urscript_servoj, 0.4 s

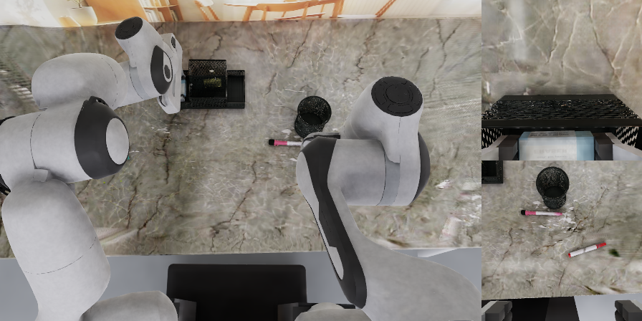R joints 0 -39 1 -158 0 120 44, 333 -215 311, 1 -1 -100, 2 -100 1, 78. L joints 17 43 -19 -107 -8 147 -39, 631 172 37, 0 -29 -96, 100 4 -2, 50. Camera 48 -7 1126, 32 1 -95, 3 -100 0
servoj([0.0050, -0.6729, 0.0199, -2.7576, 0.0081, 2.0913, 0.7759]) # right
rq_move(0) # right
servoj([0.2881, 0.7478, -0.3327, -1.8627, -0.1373, 2.5673, -0.6763]) # left
rq_move(92) # left

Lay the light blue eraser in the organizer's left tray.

servoj([0.2604, 0.7486, -0.3069, -1.8638, -0.1355, 2.5891, -0.6808]) # left
rq_move(107) # left
